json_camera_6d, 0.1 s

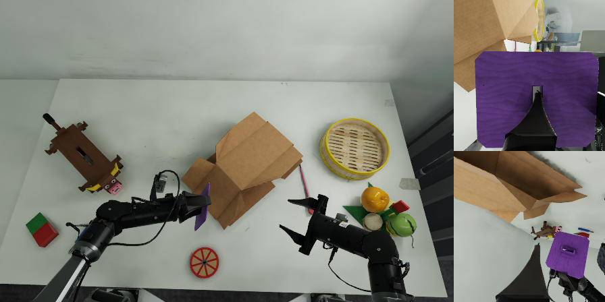R 160 164 721, -68 -15 72, -38 91 -17, 62. L -62 138 725, 92 -7 38, 30 -47 -83, 58. Camera 943, -2 -43 -91
{"right": {"position": [0.160, 0.164, 0.721], "rotation": [0.628, 0.390, 0.674, -0.384, 0.908, -0.167], "gripper": 0.062}, "left": {"position": [-0.062, 0.138, 0.725], "rotation": [-0.230, -0.883, 0.410, 0.304, -0.465, -0.831], "gripper": 0.058}}

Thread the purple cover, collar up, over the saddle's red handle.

{"right": {"position": [0.124, 0.159, 0.722], "rotation": [0.552, 0.399, 0.732, -0.316, 0.913, -0.260], "gripper": 0.062}, "left": {"position": [-0.054, 0.138, 0.712], "rotation": [-0.206, -0.882, 0.425, 0.234, -0.466, -0.854], "gripper": 0.047}}
